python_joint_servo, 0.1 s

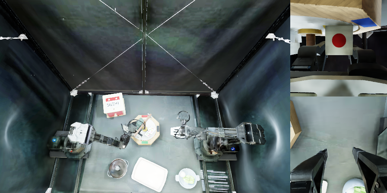R joints -6 -22 40 -10 72 92, 56 -244 152, 18 -2 -98, -7 -100 1, 46. L joints -4 23 34 -79 -58 36, 141 33 82, 79 -50 -37, 53 85 1, 35. Camera -206 -10 1247, 44 0 -90, 2 -100 1
right.servo_j([-0.112, -0.389, 0.698, -0.182, 1.252, 1.601])
right.gripper.move(0.046)
left.servo_j([-0.069, 0.401, 0.586, -1.386, -1.012, 0.636])
left.gripper.move(0.035)

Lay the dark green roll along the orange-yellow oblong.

right.gripper.move(0.045)
left.servo_j([-0.070, 0.413, 0.578, -1.397, -1.008, 0.633])
left.gripper.move(0.050)
